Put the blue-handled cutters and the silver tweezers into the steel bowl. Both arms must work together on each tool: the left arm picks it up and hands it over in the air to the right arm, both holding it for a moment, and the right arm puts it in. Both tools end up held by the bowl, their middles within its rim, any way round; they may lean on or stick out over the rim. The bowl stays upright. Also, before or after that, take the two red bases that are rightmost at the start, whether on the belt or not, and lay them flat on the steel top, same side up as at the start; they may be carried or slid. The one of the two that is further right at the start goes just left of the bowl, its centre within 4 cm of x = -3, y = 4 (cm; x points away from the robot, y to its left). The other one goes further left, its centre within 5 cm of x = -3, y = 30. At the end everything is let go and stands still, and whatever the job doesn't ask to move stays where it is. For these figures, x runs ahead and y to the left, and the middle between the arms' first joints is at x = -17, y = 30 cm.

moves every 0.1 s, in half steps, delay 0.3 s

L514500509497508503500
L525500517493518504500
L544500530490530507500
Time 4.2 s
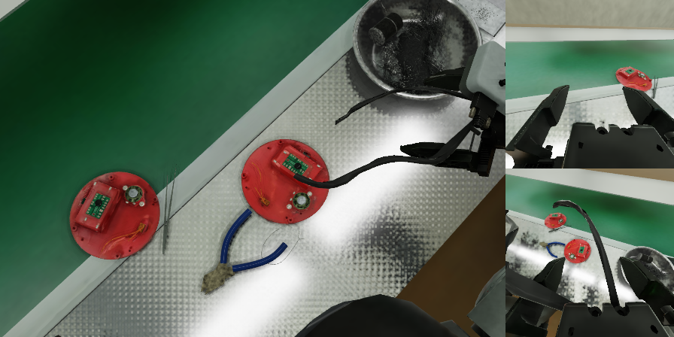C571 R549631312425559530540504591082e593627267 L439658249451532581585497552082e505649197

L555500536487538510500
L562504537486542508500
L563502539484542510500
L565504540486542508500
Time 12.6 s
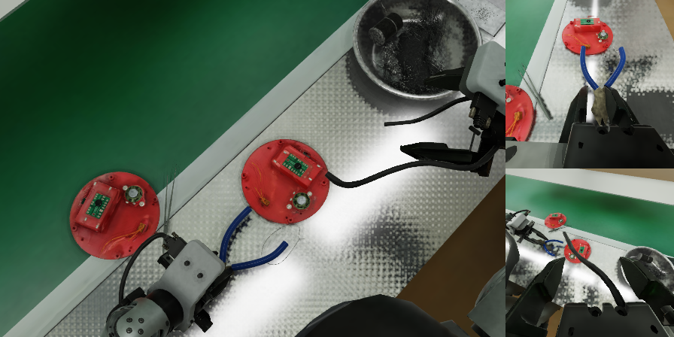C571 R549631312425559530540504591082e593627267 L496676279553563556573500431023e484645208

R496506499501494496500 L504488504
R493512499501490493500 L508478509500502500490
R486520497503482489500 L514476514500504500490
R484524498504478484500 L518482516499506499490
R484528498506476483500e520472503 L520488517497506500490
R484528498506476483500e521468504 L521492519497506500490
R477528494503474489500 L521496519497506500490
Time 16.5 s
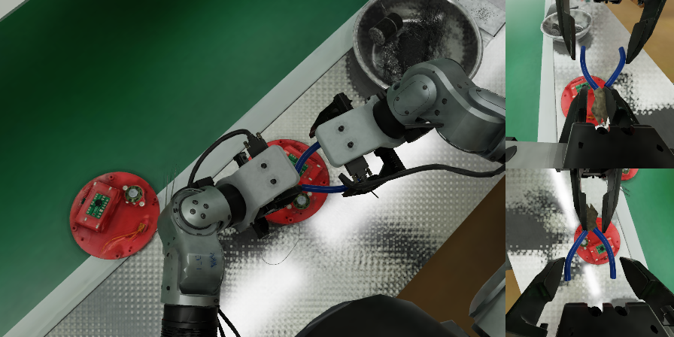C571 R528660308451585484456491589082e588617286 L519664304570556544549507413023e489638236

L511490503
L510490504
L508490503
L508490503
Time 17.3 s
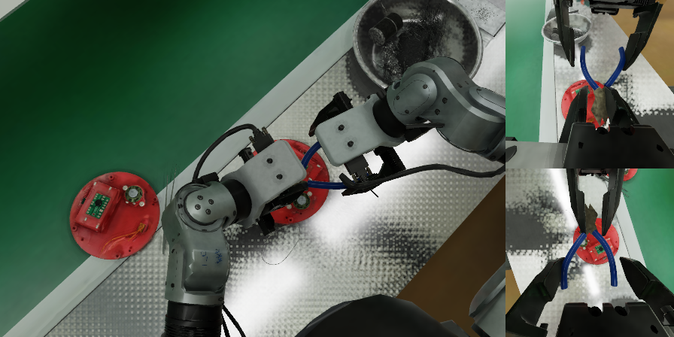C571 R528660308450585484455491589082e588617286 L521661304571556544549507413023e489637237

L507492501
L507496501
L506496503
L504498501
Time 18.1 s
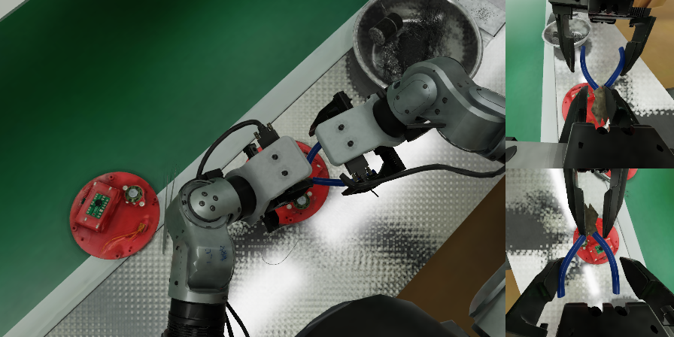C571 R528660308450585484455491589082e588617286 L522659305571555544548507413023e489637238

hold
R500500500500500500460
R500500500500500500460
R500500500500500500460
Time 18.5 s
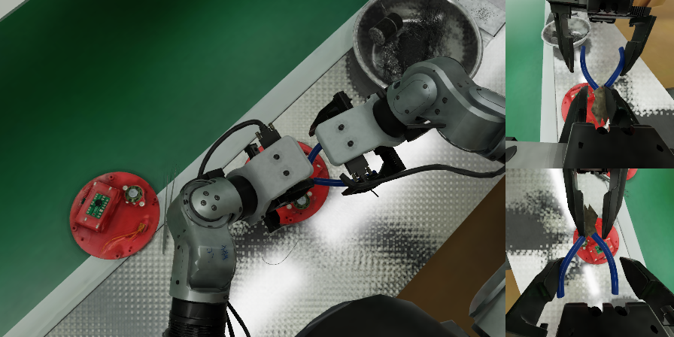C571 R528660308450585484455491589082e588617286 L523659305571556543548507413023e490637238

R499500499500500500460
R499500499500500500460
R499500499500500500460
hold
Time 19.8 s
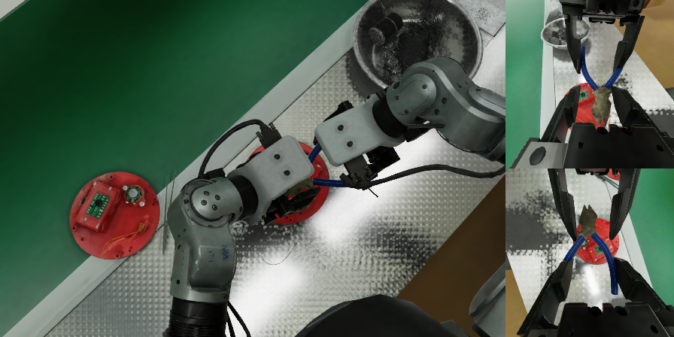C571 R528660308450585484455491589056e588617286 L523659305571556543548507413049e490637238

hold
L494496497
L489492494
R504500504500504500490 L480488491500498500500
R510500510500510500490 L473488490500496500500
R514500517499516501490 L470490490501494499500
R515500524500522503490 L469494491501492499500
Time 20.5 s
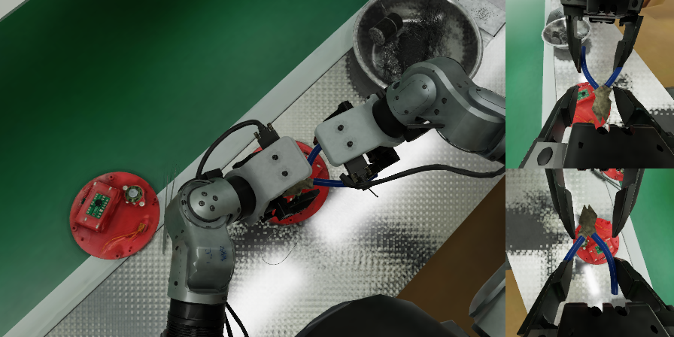C571 R528660308451585484455491589056e588617286 L522659304571556543548507413052e489637237

R517500526500524503490 L468498493500492497500
R520500526499526501490 L468498493500492497500
R518500527499526501490 L467500496500490497500
R518502527497526503490 L470500496500490497500
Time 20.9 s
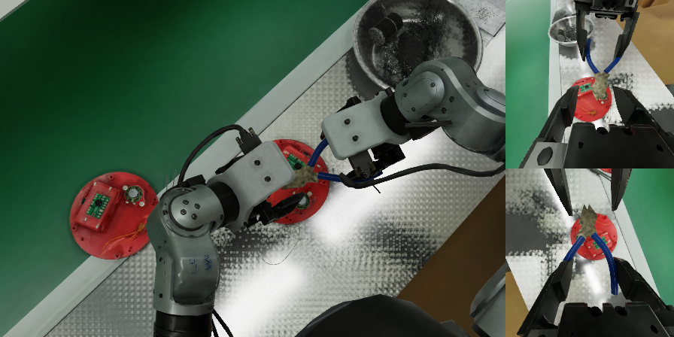C571 R531660311449585488463491592056e589618285 L516657303569556546551509414052e487637235

R521502527499526504490 L469502497500490497500
R522502526500526503490 L467504496500490497500
R521500527499526501490 L467504496500488497500
R521500527499526501490 L467502496501488496500
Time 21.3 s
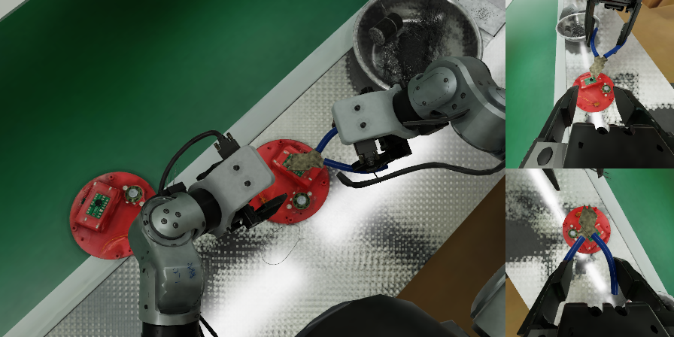C571 R534660315447585495476491597056e590618283 L511658302566556550556509417052e485638233

R521502527499526501490 L467504498503488497500
R521502524499526501490 L466504497501488499500
R522500526499526501490 L467504498501488499500
R522502526499526501490 L467506498500488497500
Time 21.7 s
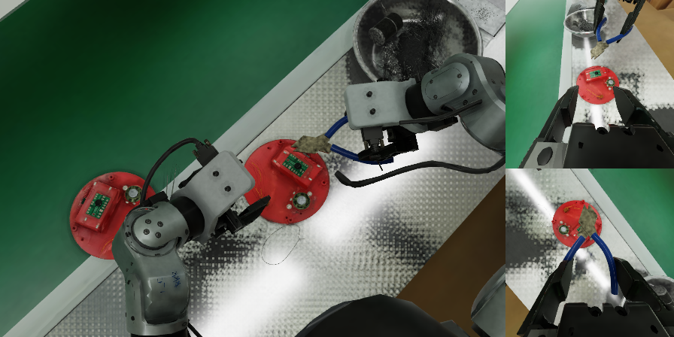C571 R537661319447584502490491599056e591619282 L505659302563556554561508421052e483639231

R522502526499526501490 L466506500500488497500
R522502526499526501490 L465508498499488499500
R524502524499526501490 L465508498497486497500
R525502526499526501490 L463510497497486497500
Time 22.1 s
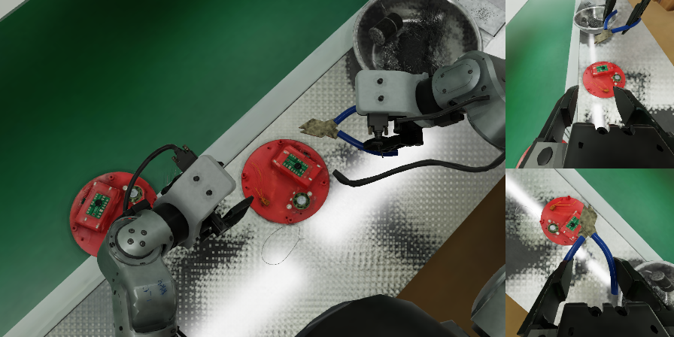C571 R541661323447584509504492600056e591620281 L499659302559555559566509426052e482639229

R525502526499526501490 L466510497497486497500
R525502526499526501490 L465512496497484497500
R522502526499526501490 L466510497499484499500
R522500526500526503490 L463510497497484497500
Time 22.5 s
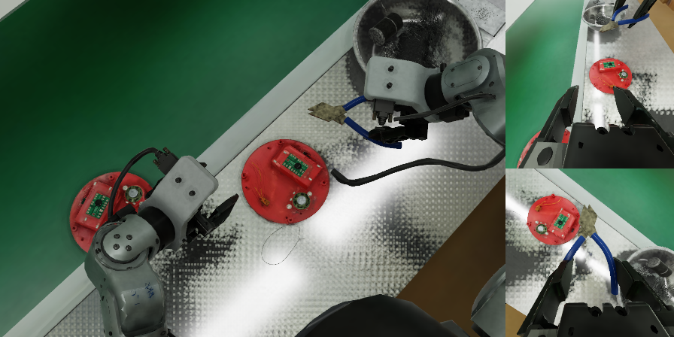C571 R544661326447584515516492598056e591621280 L495660302556555562571508430052e482639228

R522502526499526501490 L463510497497486497523
R524502524499526501490 L463512497497484497523
R524502524499526501490 L463508497497484497512
R524502524499526501490 L463508497497486500500
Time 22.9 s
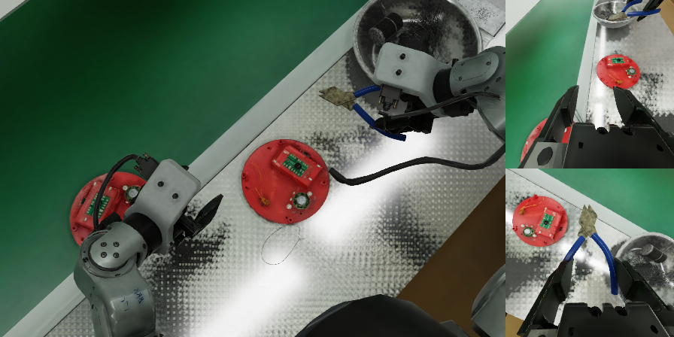C571 R548662330450583523532493595056e590622280 L488662302550555567577507436057e481639227

R522500526499526501490 L462510496496484499500
R524500524499526501490 L463508497496484499500
R525502523499526501490 L462506498496484499500
R525502523499526501490 L460508497496484499500
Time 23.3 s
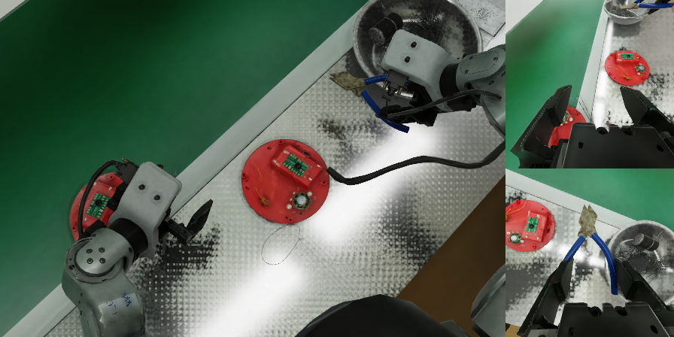C571 R551662334453583529544494590056e590623280 L483663302545556569581506442074e480639226

R524502524499524501490 L460508497496484499500
R524502524500524500490 L460508497494484500500
R525504523500526500490 L460506497494484500500
R525504523500526500490 L459506496494482500500
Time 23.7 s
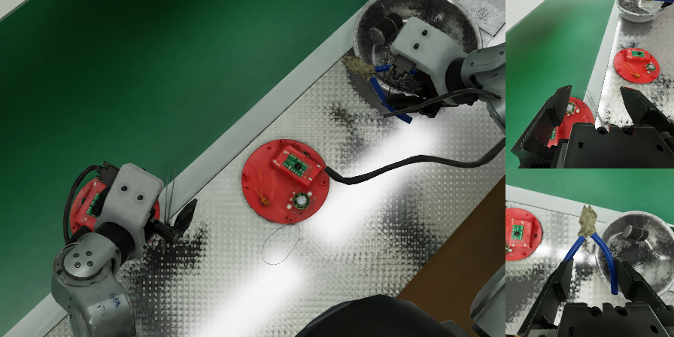C571 R554662338456583535556495583056e588624281 L478664301539557572586505449074e480639226

R525504523499526501490 L459506496494482500500
R527504524500524500490 L459506496494482500500
R528504523499524499490 L459508496493484501500
R530504524499524499490 L459508493493484501500
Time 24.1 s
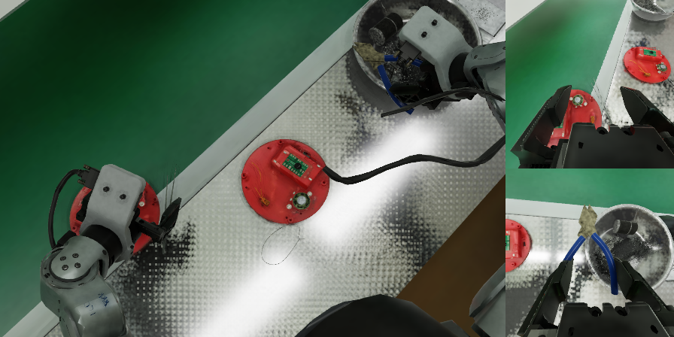C571 R558663342461582541568496573056e586625282 L471665301532559574591503458074e479638227

R530504524499526499490 L459508493493482501500
R530506524499526499490 L459508493493482501500
R521504513500518497490 L470506496496488501500
R521504513500516497490 L472504494496490501500
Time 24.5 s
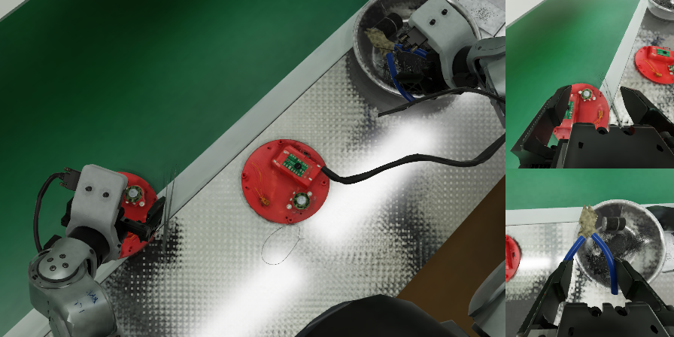C571 R561663346466582545578497563056e584626284 L465666301526562574594501466074e478637227

R520504514500516497490 L469504494494488500500
R518502516500514497490 L470504496496488501500
R520504514499514499490 L472506494494488500500
R520504514499516499490 L473506493494490503500
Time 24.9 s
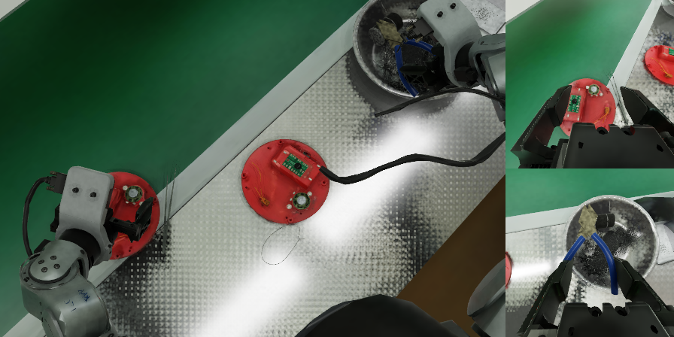C571 R564664348470583548583498555056e582626285 L462668301521563574596500472074e477636228

R520502514500516497490 L472506494493490501500
R515502510500512497490 L477504494496492501500
R514504509500510497490 L479504496496492501500
R514504509500510497490 L480504494496492501500
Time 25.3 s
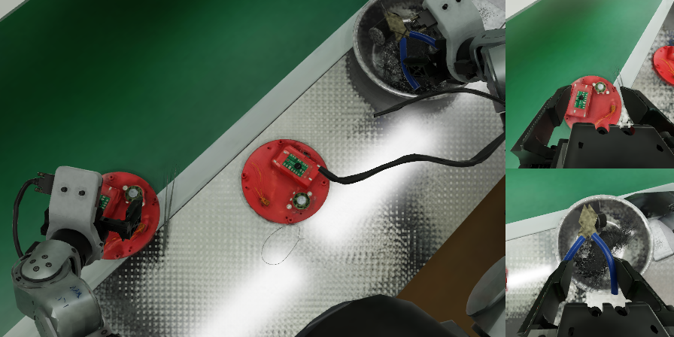C571 R566665351475583550588499547056e580627286 L457668300517566574598500478074e476635229

R514504509500510497490 L477504494496490501500
R513502510500508497490 L477502494496492501500
R511502509500508497490 L480502494496492501500
R511504509500508497490 L482504496496494501500
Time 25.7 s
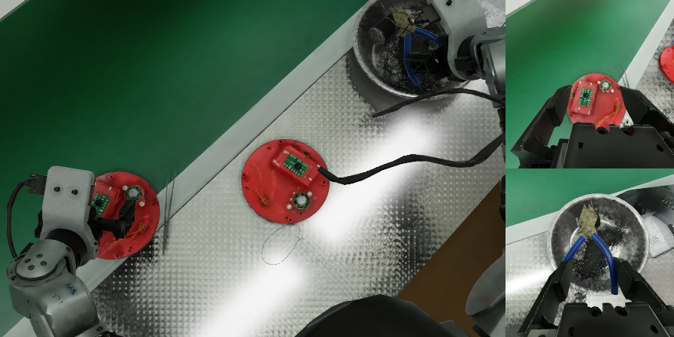C571 R568666352478583552591499541056e579627287 L455669300514567573598499482074e476634230

R511502509503506497490 L484504496499494501500
R510502507501506499490 L484504496499494501500
R507502507 L486504497
R508502509500506497490 L486506497496496501500
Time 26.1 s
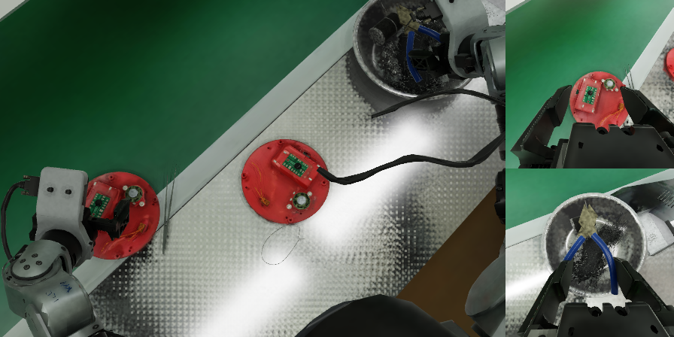C571 R569666353480583552593499537056e578627288 L453670299511568572599499486074e476634230

R508500509501506496490 L486504497497496503500
R508502509501506496490 L487502499497494503500
R508502506 L490502499
R507502504 L492506497
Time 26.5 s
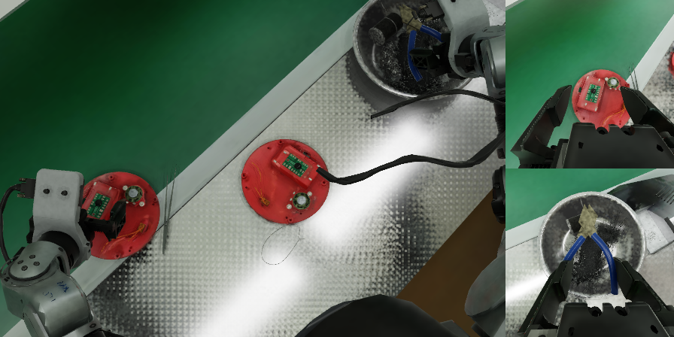C571 R570667354481583553594500534056e577627288 L451671299510569572599498488074e475633230

R504502504 L490508496
R504504504501502499490 L490506499
R504504504 L492504500
R504500504 L493500501
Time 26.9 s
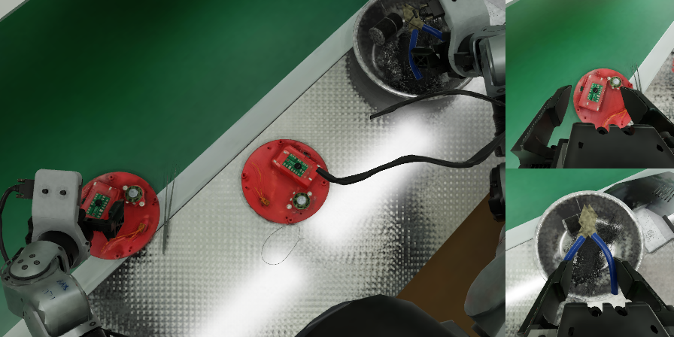C571 R570668354483583553595499532056e577627289 L450672299508570571599499490074e475633231

R503498506 L494498500
R501498504 L494496500
R501496504 L494498500
R503496503 L494496500
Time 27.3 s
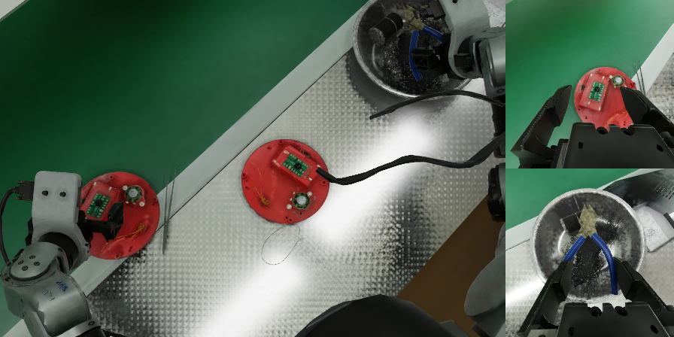C571 R571669354483583553595500530056e576627289 L450673299508570571600499490074e475633231

L494498500
hold
hold
hold
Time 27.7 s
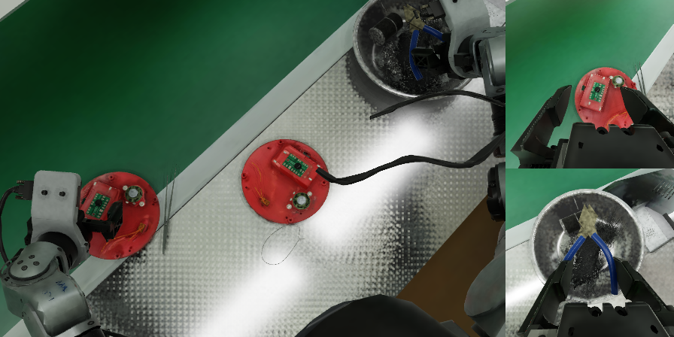C571 R571669355483583553595500530056e576627289 L450673299508570571600499490074e475633231

hold
R500508503 L500510497
R500518506 L499522496
R499526510 L500532494499502499500
R497532506 L503538492499504499500
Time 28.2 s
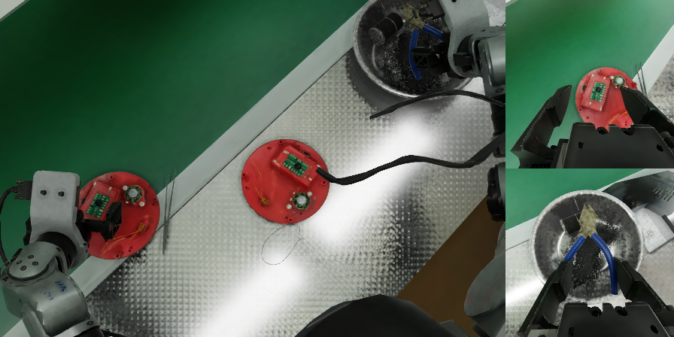C571 R571669355484583554595499531056e576627289 L449673299507570571600499490074e475632231

R497524503 L504524496
R497522500 L504520501
R497522500 L504524501
R499518499 L504520501
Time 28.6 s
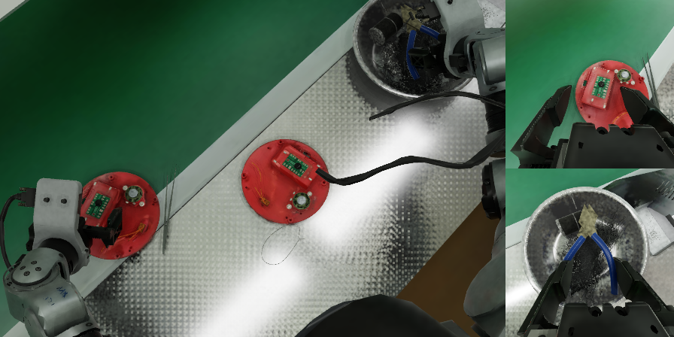C571 R571672356484583554595498531056e575627290 L449678298508571570599500489074e475632231

R497516497 L503516500
R496514499 L504514499
R497512497 L506514497
R497506497 L506514494
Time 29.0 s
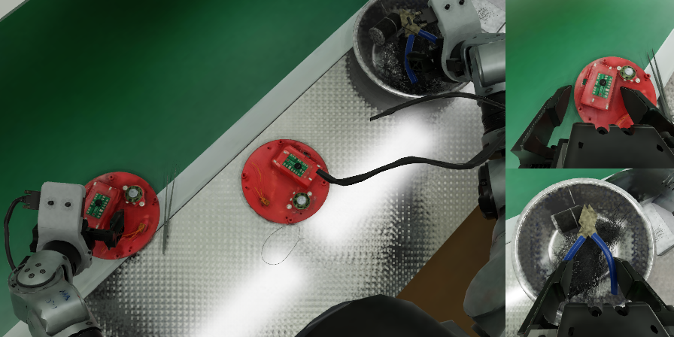C571 R571675357485583554595498530056e574628290 L449680298508570571599500489074e475632232

R497506497499500499520 L506514494496498496460
R497506497499500499520 L506512494496498496460
R497506497497500500516 L504514493496498496460
R496504496 L503512492496498499460
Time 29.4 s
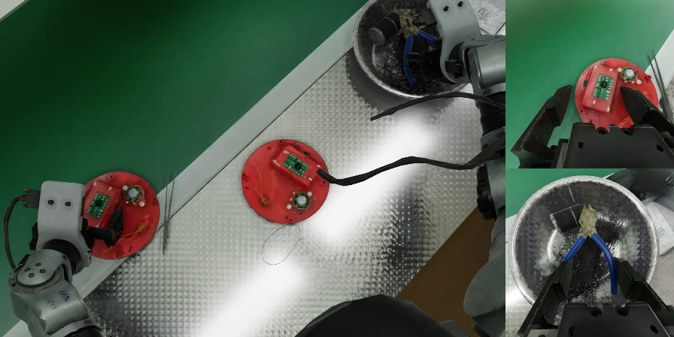C571 R571676357484583554595498531057e574628290 L449680299508569572599501488067e475631233

R497504497 L503512492496498499460
L503512492496498499460
L504510493497500497460
R500492497 L503506494
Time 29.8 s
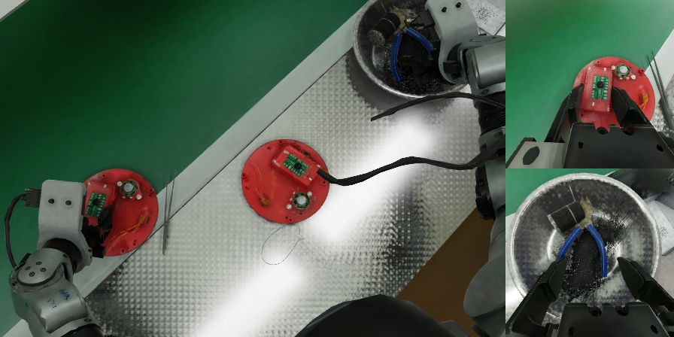C571 R571676356485583554595498531075e573628290 L449680299508569572599501488041e475630233

R500482497 L503500494
R500466497 L501492493
R501456496 L500484494
R501454496 L501476499
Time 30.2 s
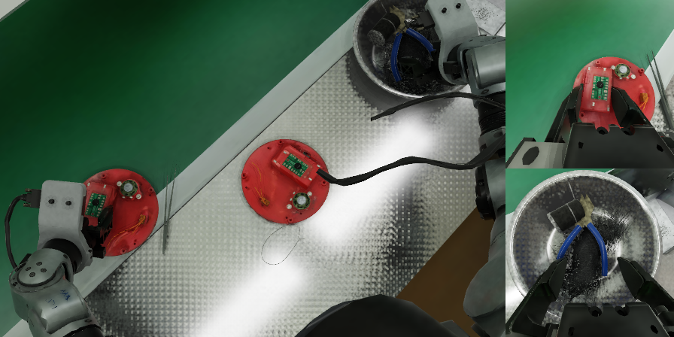C571 R571676356485583553595498530075e573628290 L449680299508569572599501488041e475631233

R499456496 L501468504
R499470499 L500470508
R499484499 L499476510506502503490
R500494500 L500484508
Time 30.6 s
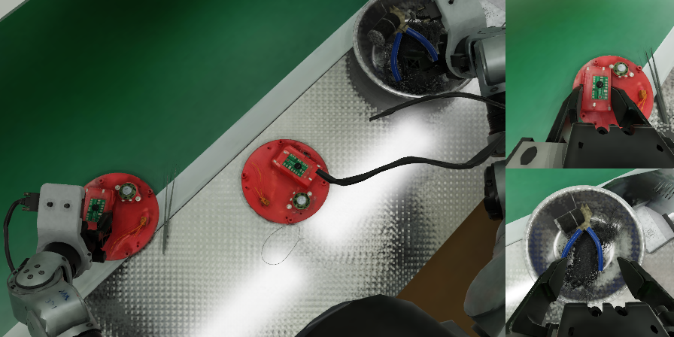C571 R571669355486584553595497531075e575627290 L449680297509571569599498490039e475632232

R501496501 L499484510506502503490
L499482510506502503490
R501496501 L499484510506504503490
L499486510
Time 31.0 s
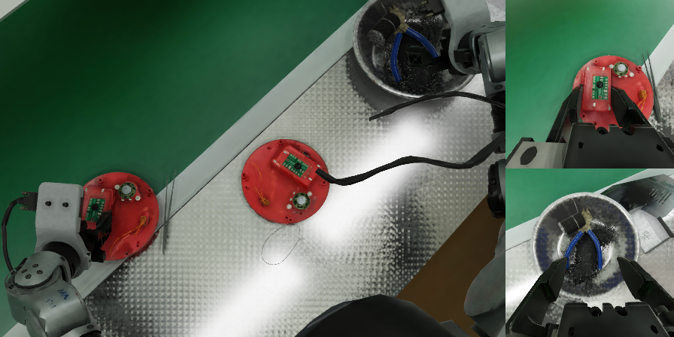C571 R571667355486584553595497531075e576626290 L449679296509572569599498490039e475633231

L499490507
L497494503
hold
hold
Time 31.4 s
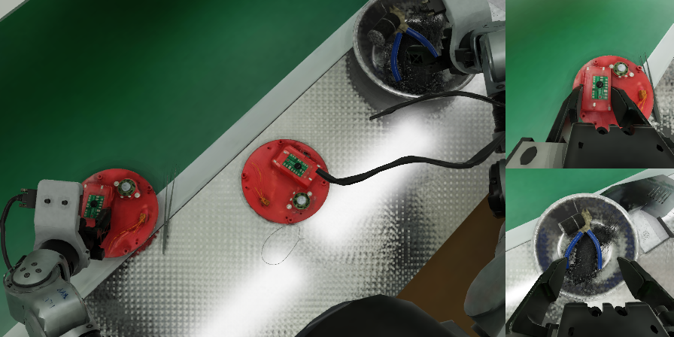C571 R571667355485583553595497530075e576626290 L449677297509570571599499489039e475633231

hold
hold
hold
R497490497503498500500 L507498496
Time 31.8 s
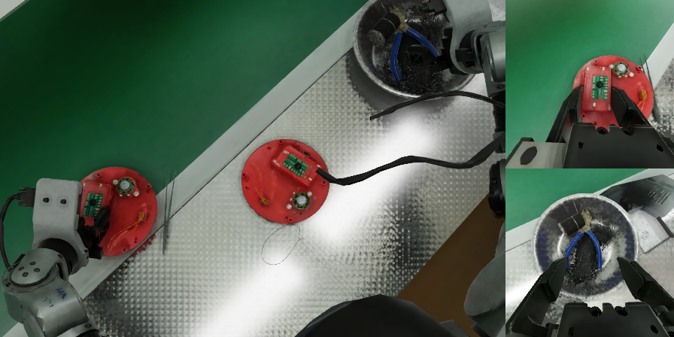C571 R571667355485583553595498530075e576626290 L449677298509570571599499488039e475632231

R492480494504498501500 L513496493500504500490
R487480490504496504500 L520496489499506501490
R480486486504496507500 L524500485497508500490
R480494483503494509500 L527500482497510500490
R477496483504494507500 L528500480499510501490
R477498483504494507500 L528500480499510501490
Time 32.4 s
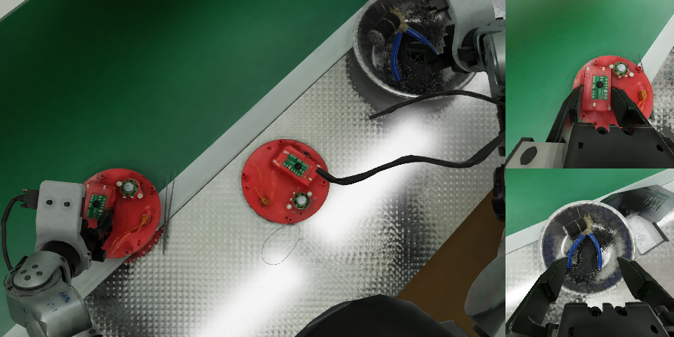C571 R571664355484582555595497532075e577626289 L451676297510570571599499487039e476634229

R477500483504494507500 L530500482500510500490
R479500484504496507500 L528500483500510500490
R479502484504496507500 L530502482500510500490
R479502484506496506500 L530504482499510501490
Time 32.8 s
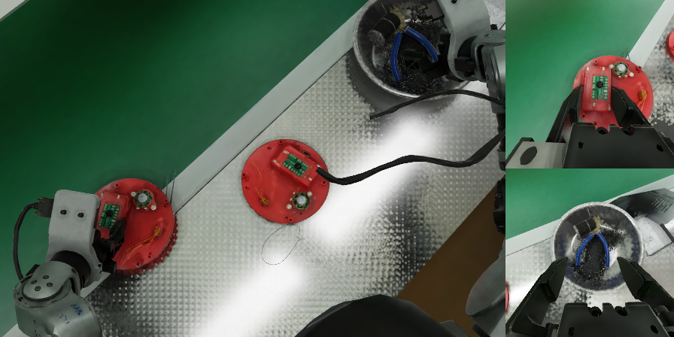C571 R567663352478579557593500536075e578629285 L456675293515570570598499480039e477638225

R480502483504494504500 L530504479499510501490
R480502483504494504500 L530504479499510499490
R480502483506494506500 L530504479499510499490
R479504484504494507500 L530504482499510499490
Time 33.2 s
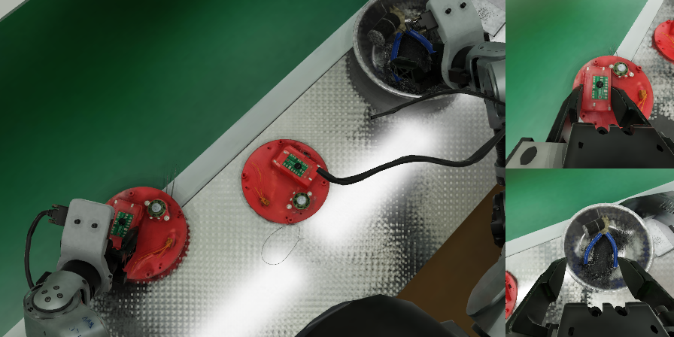C571 R563663349473577559592502539075e578632282 L461675291519570569597500474039e478640221

R480502486506494506500 L531504480499510499490
R479502484504496504500 L530504479500510500490
R480504483504496504500 L530504479499510501490
R480504483504494504500 L530504479497510500490
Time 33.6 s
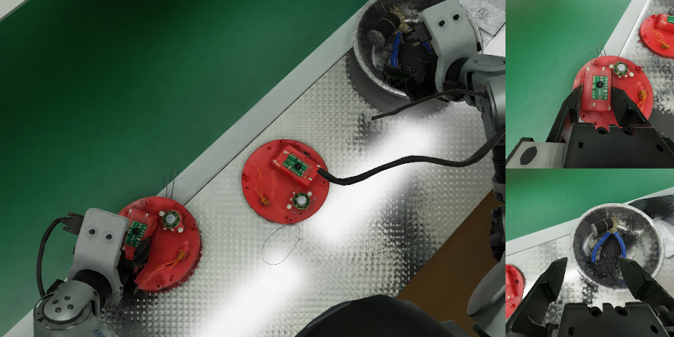C571 R560663346469574560590504543075e578634279 L465675287523569568595499468039e479642218

R480506483503494503500 L530504479499508499490
R477504483503494503500 L530508479499508499490
R476506481501494504500 L530506479499510499490
R477506480501494504500 L530506479499510499490
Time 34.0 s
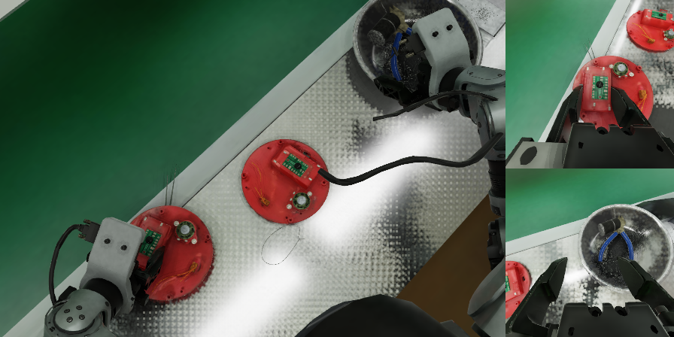C571 R557663344465572561589505545075e578636276 L470675284527570567593500462039e481643214

R477506483503492503500 L530506479499510499490
R476506481503492503500 L531506478500510500490
R476508481503494503500 L530504479500510500490
R477508480501494504500 L531504478500510500490
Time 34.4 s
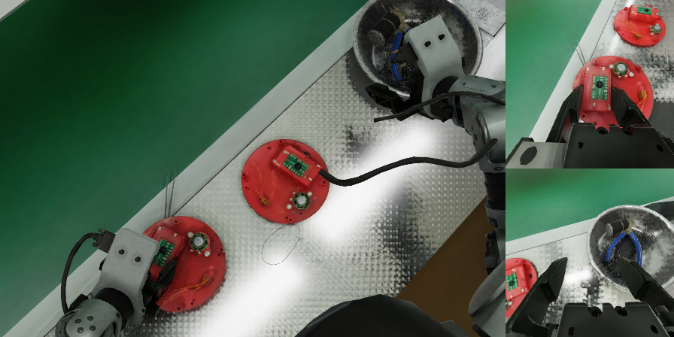C571 R553664341462570561587506548075e578638274 L475676281531569565590499457039e482644211

R479506481503494503500 L531504480499510499490
R477506480501492501500 L531506478499510499490
R475506480501492501500 L531506478499510499490
R476508481500494503500 L531506478497508500490
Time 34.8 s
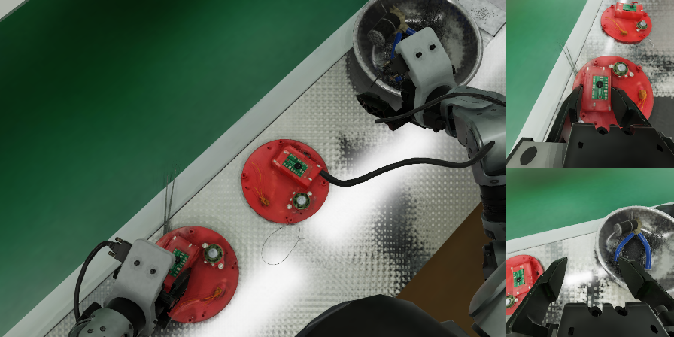C571 R550664339459568561585506552075e577639271 L480676278535569563587500452039e483645208

R477508480500494503500 L531504478499510499490
R477508480501494501494 L531506478499508499490
R477508480501494501494 L531508478499510499490
R477508480500494500500 L533506479499510499490
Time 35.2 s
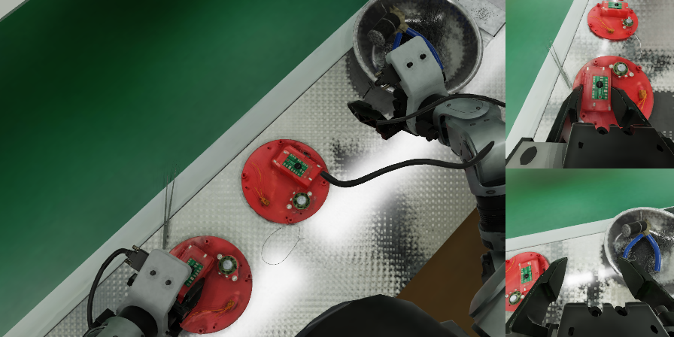C571 R547665336455567560583506555075e577640269 L484676275539569561584500446039e484645205

R477506480500494500500 L533506476499510499490
R479506479500492500500 L533506476499510499490
R480510477500494500500 L533506476499510499490
R479508479500494500500 L531506478499510499490
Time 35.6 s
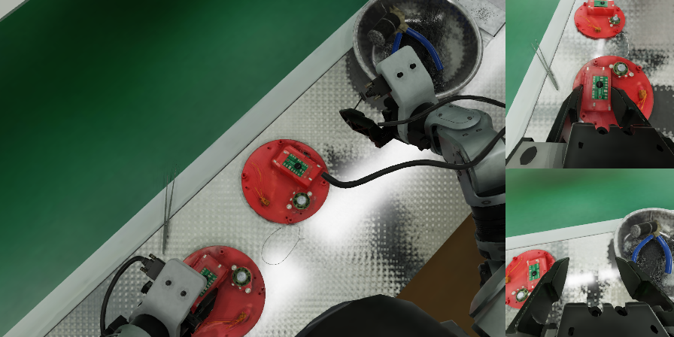C571 R543665333452565559581506559069e576641267 L489676272542569558581500441039e485645202

R477506480500494500500 L533506476499510499490
R479506481500494497500 L533508476499510499490
R480510480500494497500 L533508476499510499490
R482510479499494499500 L533508476499508499490
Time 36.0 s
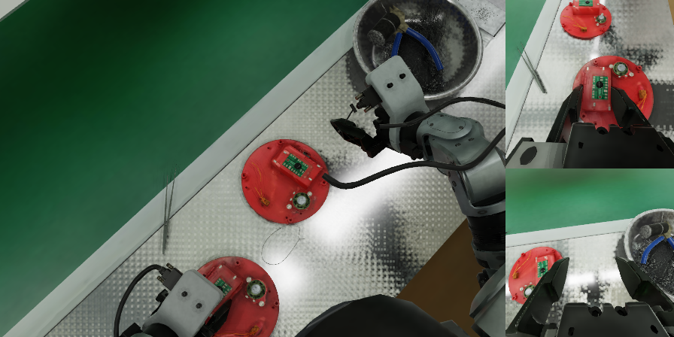C571 R540665330450565557578506562069e576641265 L494676269546569556577500436039e487645199

R482510479499494499500 L533508476499508499490
R477506480 L528508480499508499490
R479508479500494497500 L523510483499506499490
R479508479497494497500 L516516487
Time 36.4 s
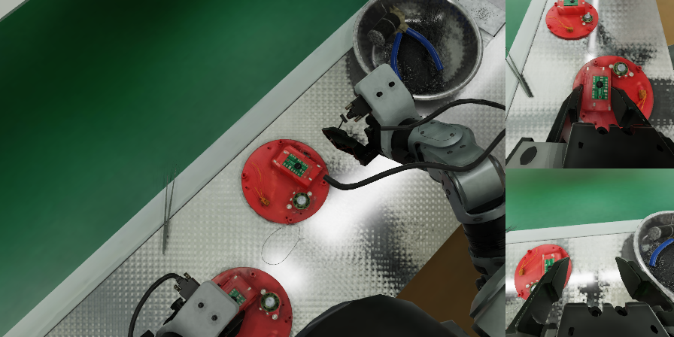C571 R537666328448565556576505565069e576641264 L498677266548569553574500433039e488645197

R479508479497494497500 L510522490
R480508480499494496500 L507522493
R479508479500494497500 L507518493
R479508479499494496500 L509512492
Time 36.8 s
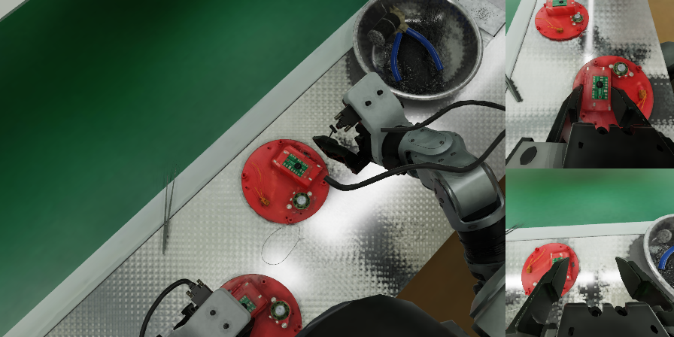C571 R533666325447565554573504568069e575642263 L501678264550569552571501429039e489645195

R480508477497494497500 L509510492
R480508477496494496500 L509508492497498497526
R479508479497494497500 L507506493497498497526
R479508479499494496500 L507506493496498496522
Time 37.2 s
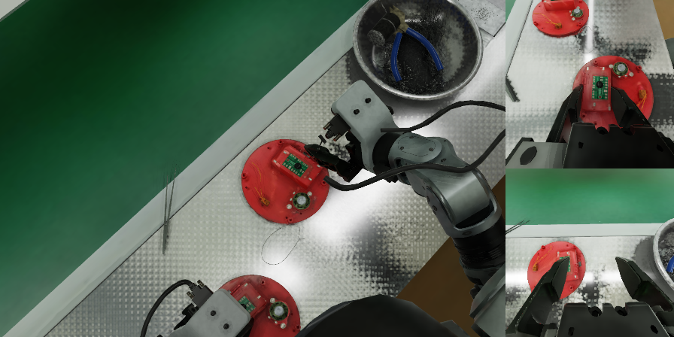C571 R530667323446566552571503570069e575642263 L501680264550570551571501429039e489645195

R477508480499494496500 L509506492496498496505
R476508479499494496500 L506506494
R476508479497494497500 L504504496
R479510479496494496500 L500492494
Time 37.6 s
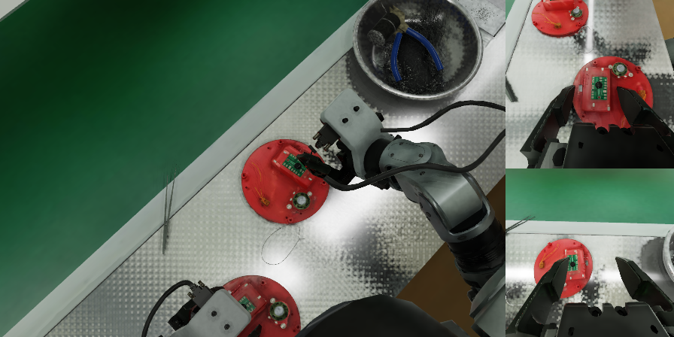C571 R527667319445568549568501573069e574642263 L501680264550569551571501429064e489645195

R480510480496494496500 L497482494
R483510483 L497480494
R489508486 L494478497
R490508490 L492476497
